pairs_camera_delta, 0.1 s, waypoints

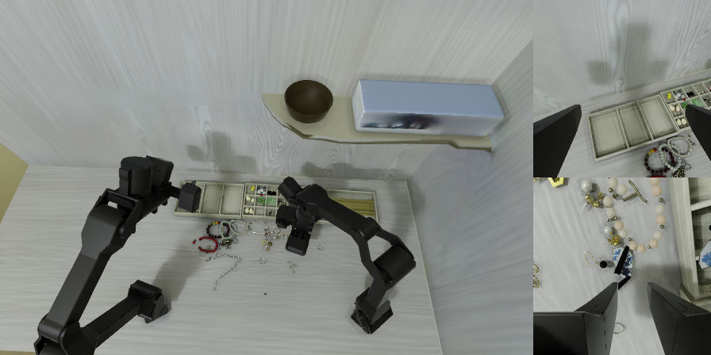R 114 177 989, 0 51 86, 34 -81 48, 24. L -229 2 785, 24 -35 91, 94 31 -14, 86. Camera 986, 2 -49 -87

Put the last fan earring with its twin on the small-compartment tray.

R: position x=+1 y=+10 z=-1 rotation rx=+0.0 ry=+0.0 rz=+0.2 grip=-1 | L: position x=+0 y=+0 z=+0 rotation rx=+0.1 ry=+0.2 rz=+0.6
